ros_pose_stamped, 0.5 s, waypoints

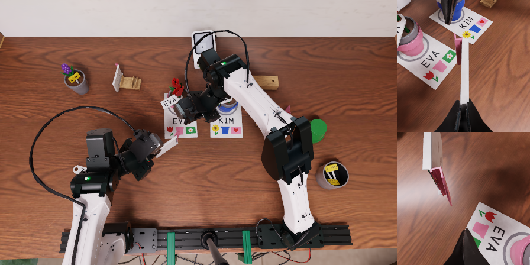R 337 55 148, -33 58 -74, 85 52 3, 0. L 243 147 163, 44 -63 -64, -82 -58 0, 6. Camera 32 51 926, 33 -3 -94, -2 -100 3
right_pose: {position: {x: 0.3369, y: 0.0551, z: 0.1483}, orientation: {x: -0.452, y: -0.817, z: -0.185, w: 0.305}}
right_gripper: {position: 0.0000}
left_pose: {position: {x: 0.2426, y: 0.1471, z: 0.1631}, orientation: {x: 0.804, y: -0.416, z: 0.377, w: 0.195}}
left_gripper: {position: 0.0065}

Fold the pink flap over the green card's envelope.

right_pose: {position: {x: 0.3205, y: 0.0752, z: 0.1485}, orientation: {x: -0.451, y: -0.819, z: -0.174, w: 0.310}}
left_pose: {position: {x: 0.2426, y: 0.1471, z: 0.1632}, orientation: {x: 0.804, y: -0.416, z: 0.378, w: 0.195}}
left_gripper: {position: 0.0000}
